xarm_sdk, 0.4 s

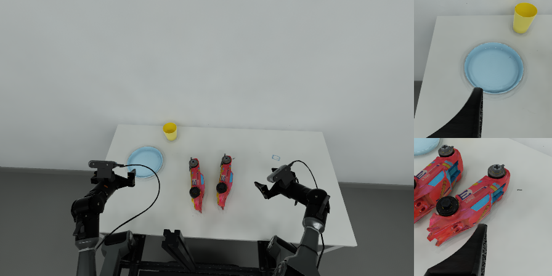R 239 -248 231, 63 51 -59, 64 -77 2, 89. L 218 307 275, 79 0 -62, 0 -100 -1, 90. Camera -134 -39 1023, 57 3 -82, 5 -100 -1
right.set_servo_cartesian([239.3, -247.9, 230.9, 178.4, -54.0, 41.1])
right.set_gripper_position(755)
left.set_servo_cartesian([218.5, 306.5, 274.6, -179.4, -51.9, -0.7])
left.set_gripper_position(764)

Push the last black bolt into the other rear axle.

right.set_servo_cartesian([238.5, -246.0, 233.6, 179.2, -54.7, 41.0])
right.set_gripper_position(767)
left.set_servo_cartesian([218.6, 306.5, 274.7, -179.4, -51.9, -0.7])
left.set_gripper_position(765)
